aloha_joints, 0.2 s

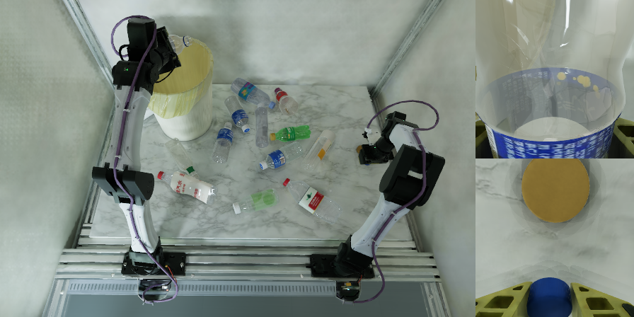R joints -21 118 88 -55 -1 -26, 373 -462 30, 7 -2 -100, 5 -100 3, 27. L joints -4 114 137 -47 2 -111, 550 244 401, 90 -12 -42, 44 32 84, 53. Camera -119 47 953, 48 -1 -88, 1 -100 1
[-0.078, 1.996, 2.392, -0.822, 0.029, -1.940, 0.57, -0.360, 2.068, 1.528, -0.952, -0.011, -0.452, 0.29]

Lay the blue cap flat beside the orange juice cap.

[-0.063, 2.036, 2.387, -0.751, 0.000, -1.964, 0.21, -0.375, 2.083, 1.492, -0.993, -0.008, -0.448, 0.00]
